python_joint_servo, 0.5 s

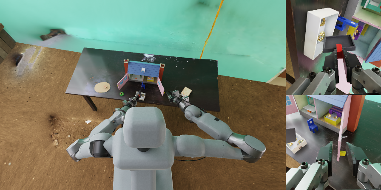R joints 33 -5 -87 135 81 -11 16, 455 -201 191, 78 38 -50, 44 -90 0, 23. L joints 60 -49 10 -119 -148 -25 -13, 481 36 68, 79 -50 -37, 52 21 83, 8. Camera -142 7 1274, 47 -1 -88, 0 -100 1
right.servo_j([0.570, -0.089, -1.521, 2.359, 1.415, -0.196, 0.278])
right.gripper.move(0.023)
left.servo_j([1.044, -0.851, 0.168, -2.085, -2.579, -0.444, -0.226])
left.gripper.move(0.008)

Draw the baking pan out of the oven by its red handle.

right.gripper.move(0.024)
left.servo_j([0.885, -0.806, 0.272, -2.122, -2.277, -0.439, -0.471])
left.gripper.move(0.000)
